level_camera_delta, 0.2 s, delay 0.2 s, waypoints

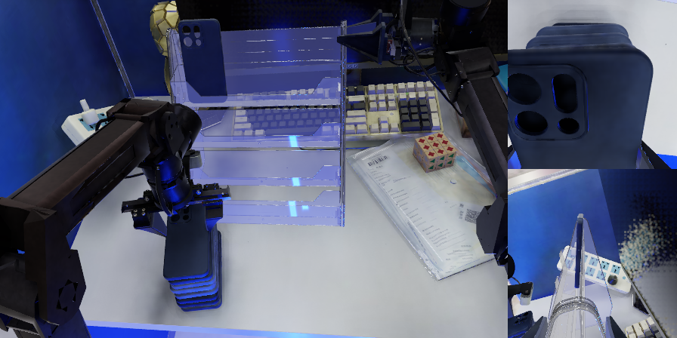R 94 465 693, -99 -4 15, 13 30 94, 41. L -194 650 457, 0 100 -2, 100 0 6, 71. Camera 766, -9 74 66, 99 12 0

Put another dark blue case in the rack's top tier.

R501500499500501500484 L502492502501501499487
